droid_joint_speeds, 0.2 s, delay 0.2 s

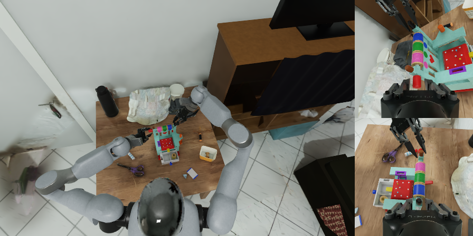R joints 39 72 -90 57 58 -5 -74, 572 -18 252, -15 48 -86, 95 30 0, 28. L joints 12 -19 37 -122 -23 37 18, 527 133 224, 67 -43 -61, -73 -23 -64, 34. Camera -81 -37 1403, 52 0 -86, 3 -100 2

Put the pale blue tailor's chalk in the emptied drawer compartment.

[0.00, 0.01, -0.01, -0.01, 0.01, 0.00, 0.00, 0.67, 0.00, 0.00, -0.01, 0.00, -0.01, 0.01, 0.00, 0.61]
